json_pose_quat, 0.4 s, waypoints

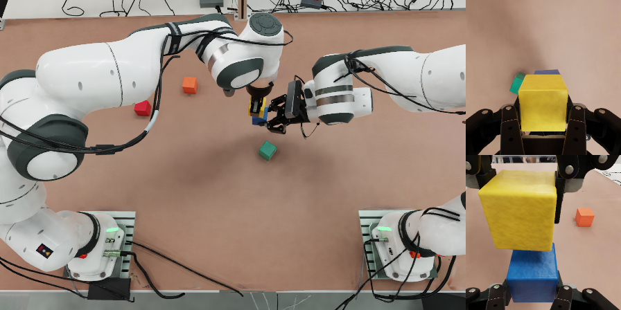R 390 -60 145, 15 82 -55, 99 -17 1, 50. L 386 -38 230, 0 -1 -100, 98 -21 0, 49. Camera -59 21 1036, 33 3 -94, -1 -100 -3
{"right": {"position": [0.390, -0.060, 0.145], "rotation": [0.300, -0.671, -0.570, -0.366], "gripper": 0.050}, "left": {"position": [0.386, -0.038, 0.230], "rotation": [0.003, 0.777, 0.629, -0.003], "gripper": 0.049}}

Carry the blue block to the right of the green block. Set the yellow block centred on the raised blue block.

{"right": {"position": [0.396, -0.050, 0.150], "rotation": [0.308, -0.674, -0.558, -0.374], "gripper": 0.009}, "left": {"position": [0.396, -0.039, 0.222], "rotation": [0.001, 0.769, 0.639, 0.001], "gripper": 0.008}}
